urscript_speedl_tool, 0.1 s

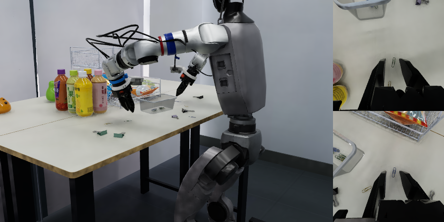R 52 312 1510, -52 85 10, 20 1 98, 31. L -131 309 1221, 30 93 23, 61 0 -80, 31. Camera 351, 0 25 97, 100 0 0

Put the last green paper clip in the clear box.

speedl(in_tool([-0.009, 0.007, 0.010, -0.04, -0.03, 0.11]), a=5) # right
rq_move(159) # right
speedl(in_tool([-0.019, 0.013, 0.003, -0.02, -0.05, 0.03]), a=5) # left
rq_move(158) # left
